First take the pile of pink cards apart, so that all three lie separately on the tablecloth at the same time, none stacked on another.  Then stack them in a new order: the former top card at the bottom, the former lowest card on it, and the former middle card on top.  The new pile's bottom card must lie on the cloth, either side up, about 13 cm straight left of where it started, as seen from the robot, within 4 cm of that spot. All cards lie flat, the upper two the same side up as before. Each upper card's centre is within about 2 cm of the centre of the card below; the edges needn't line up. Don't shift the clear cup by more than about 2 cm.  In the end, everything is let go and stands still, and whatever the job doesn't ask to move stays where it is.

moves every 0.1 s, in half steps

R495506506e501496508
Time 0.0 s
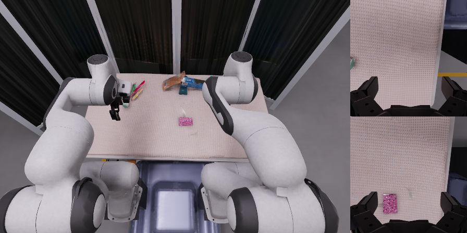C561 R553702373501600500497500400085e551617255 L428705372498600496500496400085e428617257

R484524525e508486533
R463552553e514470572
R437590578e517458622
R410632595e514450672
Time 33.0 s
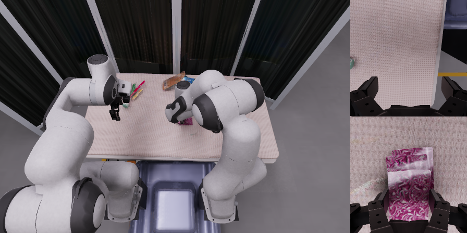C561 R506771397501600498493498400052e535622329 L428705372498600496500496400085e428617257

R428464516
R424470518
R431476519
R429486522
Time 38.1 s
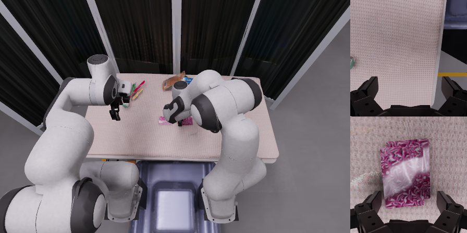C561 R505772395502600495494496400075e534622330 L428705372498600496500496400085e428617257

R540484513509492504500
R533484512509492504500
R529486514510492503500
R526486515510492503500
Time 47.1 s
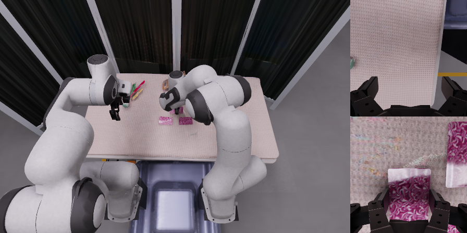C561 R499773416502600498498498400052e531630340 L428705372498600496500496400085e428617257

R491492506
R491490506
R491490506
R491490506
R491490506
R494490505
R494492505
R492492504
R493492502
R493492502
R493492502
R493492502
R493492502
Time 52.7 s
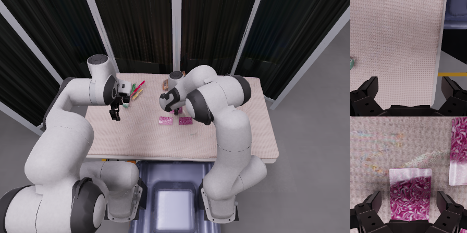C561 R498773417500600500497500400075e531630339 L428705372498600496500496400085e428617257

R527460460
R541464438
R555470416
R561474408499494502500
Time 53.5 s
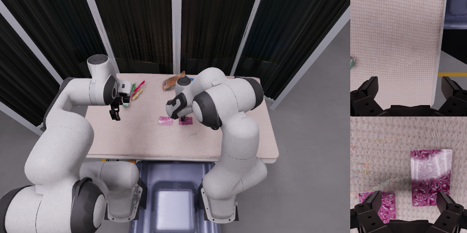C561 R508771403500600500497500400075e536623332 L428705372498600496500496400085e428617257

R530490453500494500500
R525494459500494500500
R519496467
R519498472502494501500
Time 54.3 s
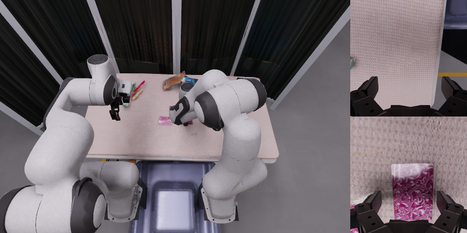C561 R512774397500600500498500400075e537622330 L428705372498600496500496400085e428617257

R508498489
R507500490
R507500490
R507500490
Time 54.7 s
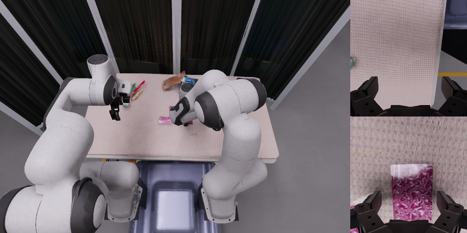C561 R512774397500600500498500400075e537622330 L428705372498600496500496400085e428617257

R507502490
R506502492
R506502492
R505500494
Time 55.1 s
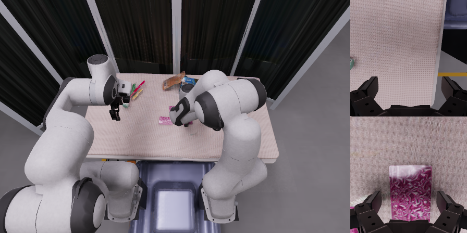C561 R513774396500600500499500400075e537622330 L428705372498600496500496400085e428617257

R504500495
R504500495
R504500495
R504500495
R504500495
R502500497
R502498497
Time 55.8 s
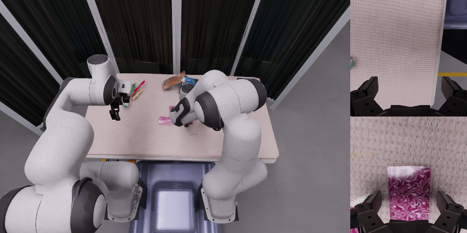C561 R513774396500600500500500400075e537622330 L428705372498600496500496400085e428617257

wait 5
R502498501
hold
R500498500500500500465
R500498500500500500465
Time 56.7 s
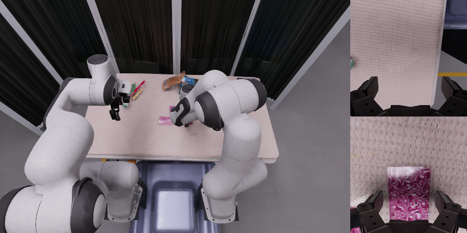C561 R513775396500600500500500400071e537622330 L428705372498600496500496400085e428617257

R500498500500500500469
R502500501500500500477
R501504506500500500487
R502506504500500500488
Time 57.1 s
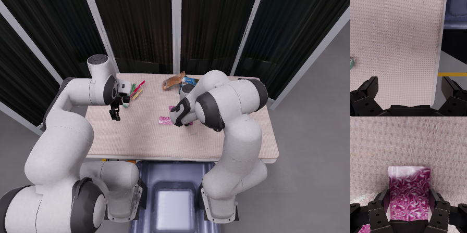C561 R513774395500600500501500400052e538621329 L428705372498600496500496400085e428617257

R499506504500500500488
R500506503
R500506503
R500506503
R499506502
R499496502
R499488502
R499476502
R499466502
R486454502
R474448498498502499490
R446452495496504499490
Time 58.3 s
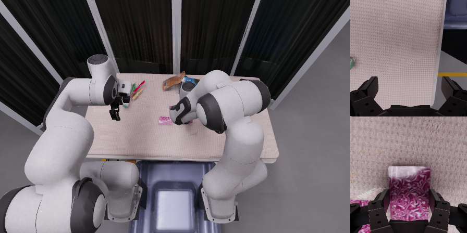C561 R512769397499600502501502400052e538620327 L428705372498600496500496400085e428617257

R419460495496508499490
R425472494496508499490
R416482495497510498490
R414490496495510496490
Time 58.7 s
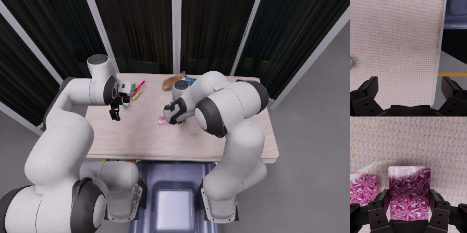C561 R503766396498600502500502400052e537619325 L428705372498600496500496400085e428617257

R418494499495510496490
R418502504495510496490
R424510506495510496490
R432516507496510495490
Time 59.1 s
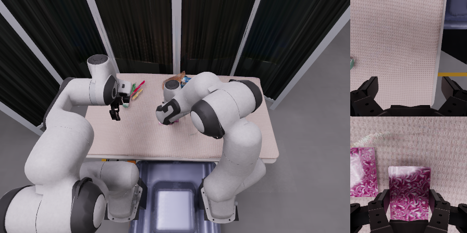C561 R490765395498600502497502400052e533620325 L428705372498600496500496400085e428617257

R446516505496508495490
R456518505496508495490
R465520507496506495490
R470520507496506495490
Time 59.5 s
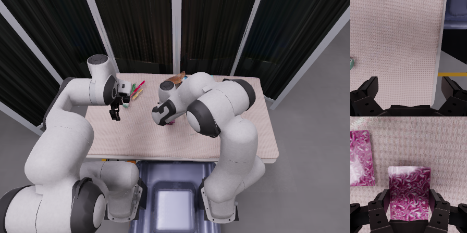C561 R485767395498600501495501400052e530622327 L428705372498600496500496400085e428617257

R472518507496506495490
R478514506496506495490
R482514504496504495490
R486516505498504496490
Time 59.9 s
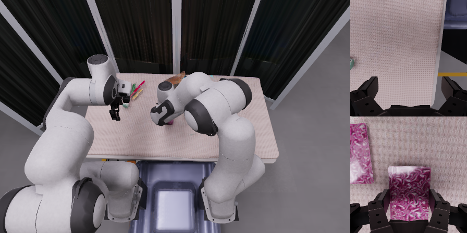C561 R483769396498600501494500400052e528624329 L428705372498600496500496400085e428617257

R488516503499504494490
R489516504499504494490
R488516506
R490512507
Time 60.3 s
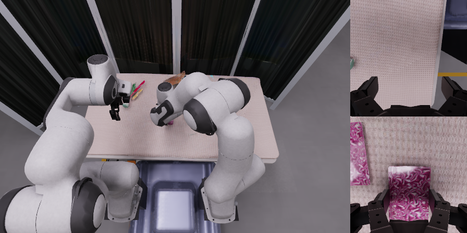C561 R483771395498600500494499400052e528624330 L428705372498600496500496400085e428617257

R490510507
R490506510
R490504510
R490504510
R490504510
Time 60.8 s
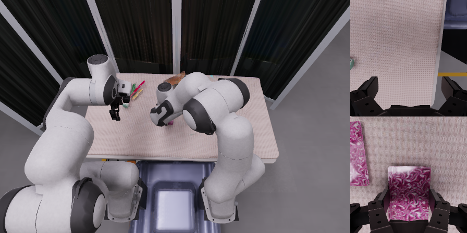C561 R482771395498600499494499400052e527625330 L428705372498600496500496400085e428617257

R491504508
R492504507
R494504505
R495502506
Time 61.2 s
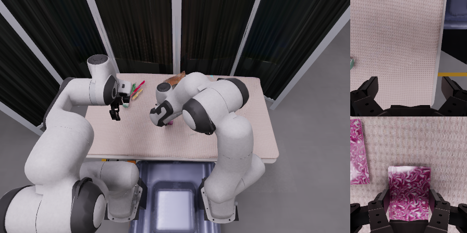C561 R482771396499600500494500400052e527625330 L428705372498600496500496400085e428617257

R495502506
R495502506
R496502505
R496502505
R496502505
R499502504
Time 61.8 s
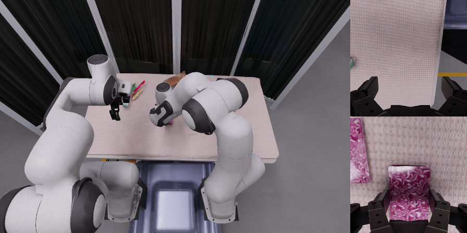C561 R481772396499600500493500400052e527625331 L428705372498600496500496400085e428617257

R499502504
R499500504
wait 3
R499506502
R499510502
R500512500
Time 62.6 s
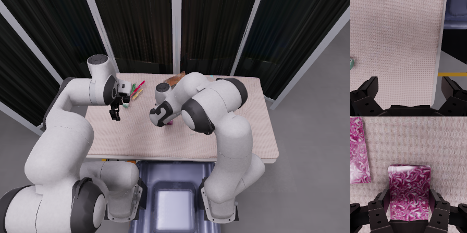C561 R481772396500600500493500400052e526626331 L428705372498600496500496400085e428617257

R502510501
R500506503
R500504503
hold
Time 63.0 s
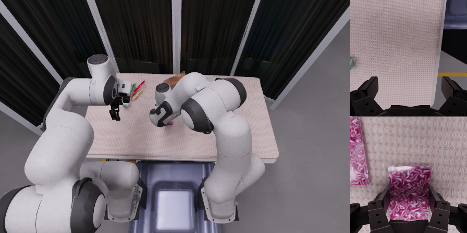C561 R481773396500600500493500400052e526626332 L428705372498600496500496400085e428617257

hold
hold
R499500502500500500523
R499498502500500500523
R499490502500500500521
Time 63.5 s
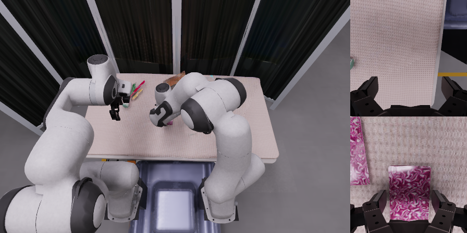C561 R481773396500600500493500400062e526626332 L428705372498600496500496400085e428617257

R499482502500500500513
R507472508500500500505
R515462514
R533460529498498499500
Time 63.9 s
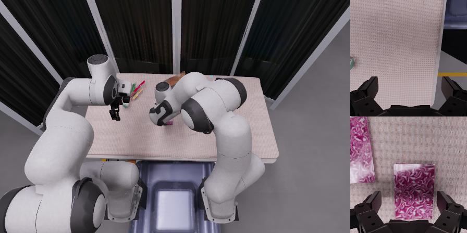C561 R481771398500600501492501400075e526626332 L428705372498600496500496400085e428617257

R549458544498496499500
R564466558497492500500
R571476565497490500500
R555482546497492500500
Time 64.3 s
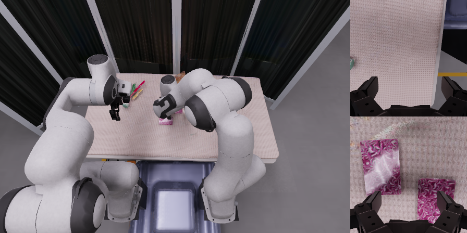C561 R489768407500600502493502400075e530626333 L428705372498600496500496400085e428617257

R545494541497492500500
R535504533494492501500
R529510531494490501500
R527516530494492501500
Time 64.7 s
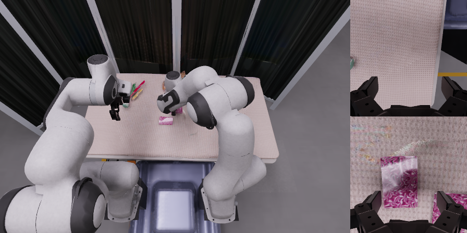C561 R495768413501600502495502400075e532627335 L428705372498600496500496400085e428617257

R524520525494492501500
R518520519494494501500
R510514510496494502500
R505512506496494502500
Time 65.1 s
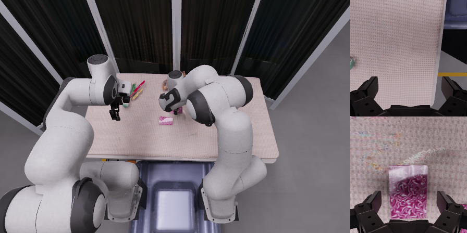C561 R498771416501600501496501400075e532629338 L428705372498600496500496400085e428617257

R500512503496496502500
R500512503
R502514501
R502512501
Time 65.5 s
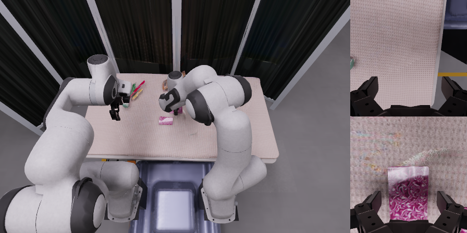C561 R498773416501600500496500400075e531630339 L428705372498600496500496400085e428617257

R500510503
R500506503
R499502504
R499502504
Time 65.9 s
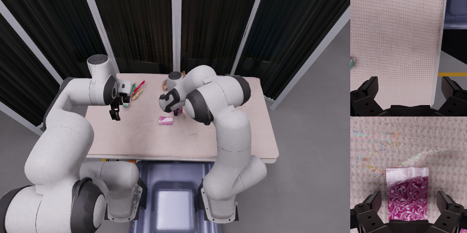C561 R498774416502600500496500400075e531631340 L428705372498600496500496400085e428617257

R499502504
hold
hold
hold
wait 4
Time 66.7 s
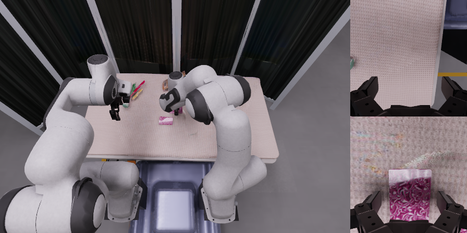C561 R499774417501600500498500400075e531631340 L428705372498600496500496400085e428617257

R497500498
R495500496
R497500498
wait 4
R498502499
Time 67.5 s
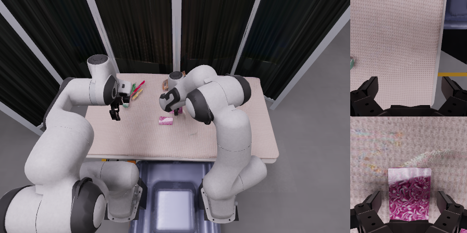C561 R498774416500600500498500400075e531631340 L428705372498600496500496400085e428617257

R500502500500500500465
R500502500500500500465
R500500500500500500468
R501500498500500500477
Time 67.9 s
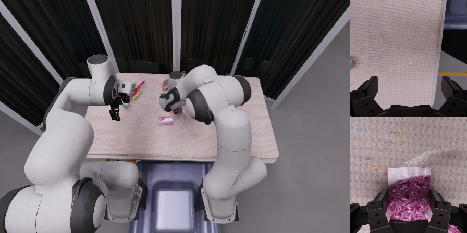C561 R498774417500600500498500400053e532631340 L428705372498600496500496400085e428617257

R501504496500500500486
R501506496500500500488
R501504496500500500488
R501504496500500500488
R501504496
R501504496
R501504496
R501504496
R501496496
R501488496
R501476496
R501466496
R495450486
R489436477
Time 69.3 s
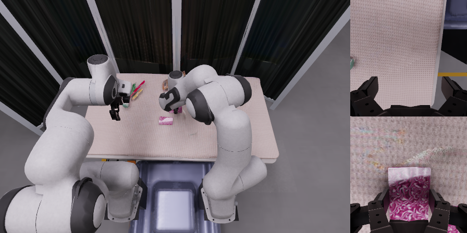C561 R497772417499600501498501400052e532630339 L428705372498600496500496400085e428617257

R476438455
R467446433497504498490
R456458415497508498490
R452470407496510495490
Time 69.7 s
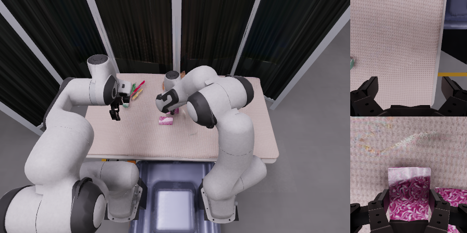C561 R491768411498600501498501400052e531627335 L428705372498600496500496400085e428617257

R464474424498508496490
R473480433498508496490
R479484444500508497490
R484488451500510497490
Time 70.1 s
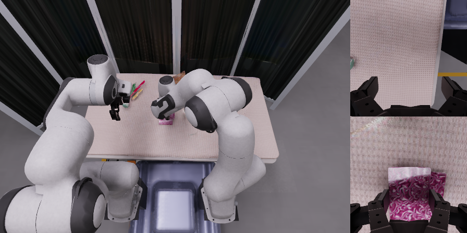C561 R484768402499600499497499400052e529625332 L428705372498600496500496400085e428617257

R490486463502508497490
R491492468502508497490
R493494472502506497490
R495496476502506497490
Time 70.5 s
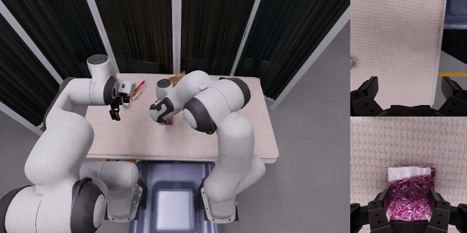C561 R482769398499600499495499400052e528625331 L428705372498600496500496400085e428617257

R497496480502506497490
R501500486502506497490
R503504490502506497490
R505504494
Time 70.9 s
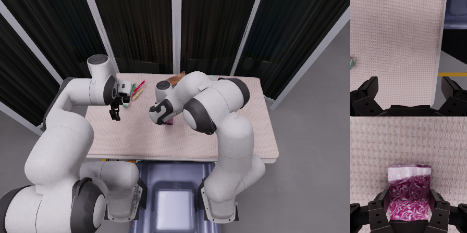C561 R481770397499600499494499400052e528625330 L428705372498600496500496400085e428617257

R504506495
R502508497
R502504497
hold
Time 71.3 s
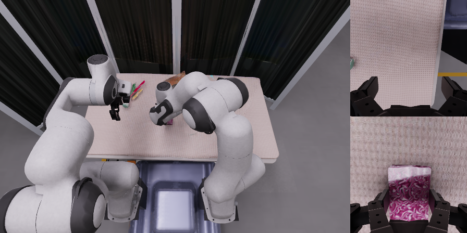C561 R481772396499600499494499400052e527626331 L428705372498600496500496400085e428617257

R502498497
R503494500
R503494500
R503494500
R503494500
R503494500
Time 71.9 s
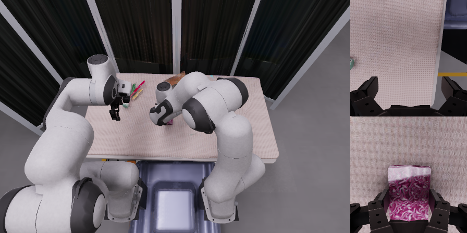C561 R481772396499600499493499400052e527626331 L428705372498600496500496400085e428617257

R503494500
R503494500
R503494500
R503494500
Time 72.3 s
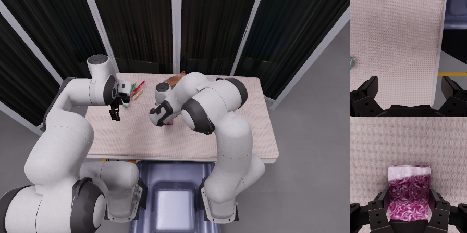C561 R481772396500600500492500400052e526626331 L428705372498600496500496400085e428617257

R503494500
R503494500
R503494500
R504496498
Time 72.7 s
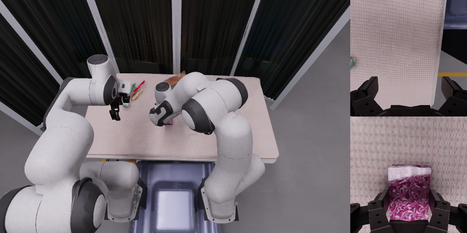C561 R481771397500600500492500400052e527626331 L428705372498600496500496400085e428617257

R504498495
R504500495
R504500495
R504500495
R504506495
R504510495
R502512497
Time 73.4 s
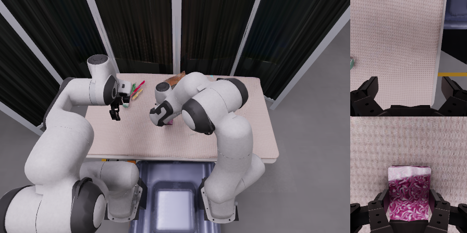C561 R482771396500600500492500400052e527625331 L428705372498600496500496400085e428617257

R501512498
R500510500
R500510500
R499510502
R499510502
R499508502
R499508502
R499508502
R499508502
R499508502
R499508502
R499508502
R499508502
R498508503
